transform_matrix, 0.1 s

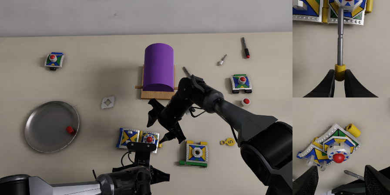R 250 -14 95, -27 42 -87, -81 -58 -3, 61. L 127 34 74, 24 0 -97, -10 -99 -2, 12. Camera 10 -1 872, 43 3 -90, 1 -100 -3
right matrix: 0.515 -0.812 -0.274 0.250 -0.696 -0.583 0.419 -0.014 -0.500 -0.026 -0.865 0.095; gripper: 0.061
left matrix: 0.966 -0.099 0.240 0.127 -0.101 -0.995 -0.003 0.034 0.239 -0.021 -0.971 0.074; gripper: 0.012

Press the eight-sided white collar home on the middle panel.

right matrix: 0.518 -0.811 -0.271 0.254 -0.700 -0.584 0.410 -0.016 -0.491 -0.022 -0.871 0.097; gripper: 0.062
left matrix: 0.966 -0.099 0.240 0.127 -0.101 -0.995 -0.004 0.033 0.239 -0.021 -0.971 0.074; gripper: 0.000
